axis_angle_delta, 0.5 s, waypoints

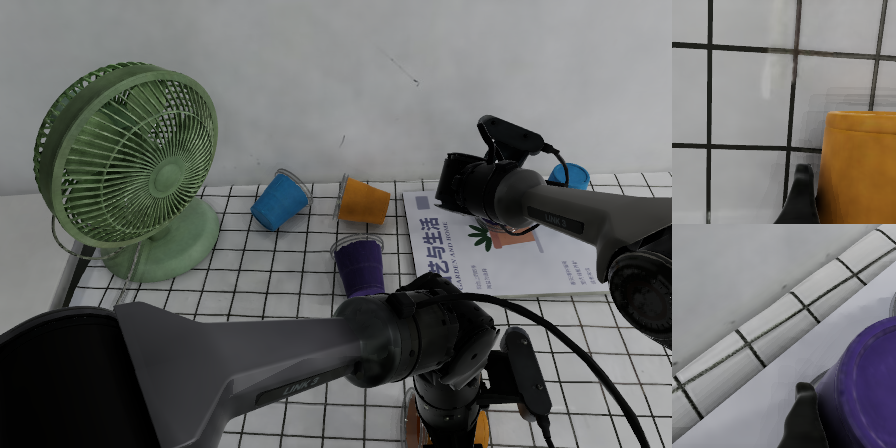R 541 -201 59, 58 -48 -66, -63 -77 1, 59. L 203 -71 34, 0 -16 -99, -100 -2 0, 59. Camera 13 37 584, 67 2 -74, 0 -100 -3

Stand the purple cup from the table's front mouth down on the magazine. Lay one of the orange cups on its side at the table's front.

right position: 0.4 0.5 0.2; rotation: 0.02 -0.79 0.62 1.6; gripper: 4.2
left position: -0.2 -0.3 -0.5; rotation: -0.88 -0.46 0.14 1.3; gripper: 4.2
